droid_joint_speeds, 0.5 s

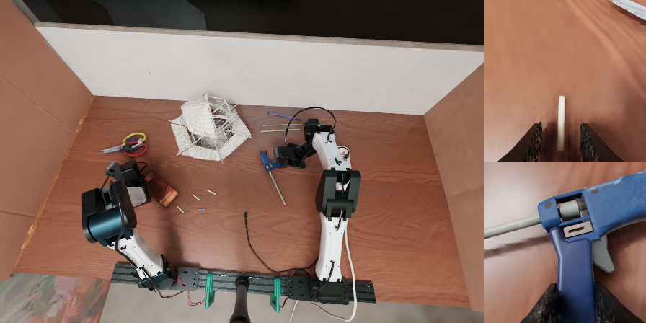R joints 3 146 121 -73 -36 -104, 453 -133 30, -14 57 -81, 97 24 0, 23. L joints 25 117 43 34 -31 -23, 347 526 14, 35 76 -55, 90 -43 -2, 23. Camera 66 9 914, 40 3 -92, 7 -100 0

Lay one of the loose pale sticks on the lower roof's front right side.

[0.00, 0.01, -0.02, 0.03, 0.00, 0.00, 0.52, 0.00, 0.00, 0.00, 0.00, 0.00, 0.00, 0.75]
